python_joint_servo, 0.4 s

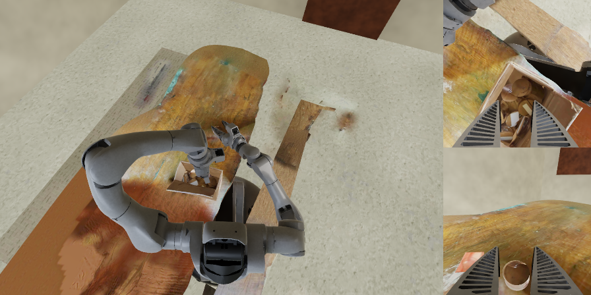R joints -66 -18 -25 -118 31 -55 -4, 665 48 70, 78 52 -36, 55 -83 0, 59. L joints -82 27 136 -130 -123 55 -18, 314 89 172, 9 -6 -99, -95 -29 -7, 56. Camera -190 8 1259, 51 1 -86, 3 -100 1
right.servo_j([-1.158, -0.319, -0.429, -2.055, 0.539, -0.956, -0.078])
right.gripper.move(0.059)
left.servo_j([-1.440, 0.468, 2.377, -2.277, -2.144, 0.963, -0.316])
left.gripper.move(0.056)

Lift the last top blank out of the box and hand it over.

right.gripper.move(0.061)
left.servo_j([-1.316, 0.270, 2.368, -2.220, -2.301, 0.887, -0.175])
